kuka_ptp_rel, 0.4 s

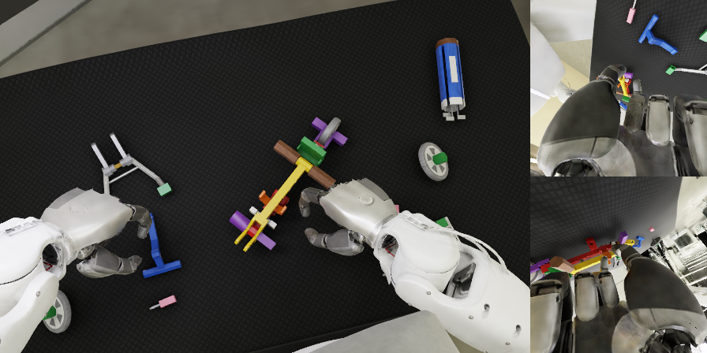R joints 6 -37 57 120 -126 20 -26, 363 -42 91, 8 49 -87, -100 7 -5, 19, tips -41 -83 194, -39 -109 195, -20 -77 100, 0 -78 94, 18 -84 82. L joints 138 -66 -65 111 -81 10 11, 375 223 180, -24 -20 -95, 92 -35 -16, 28, tips -44 78 194, -42 114 194, -22 77 101, -3 78 96, 16 84 85. Camera 239 62 940, 25 -6 -97, -24 -97 0

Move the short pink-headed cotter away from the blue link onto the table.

R: GRIP(20.6)
L: PTP_REL {A1 -9.86, A2 -3.30, A3 -1.91, A4 2.04, A5 -3.34, A6 -16.26, A7 -7.72}
L: GRIP(29.0)
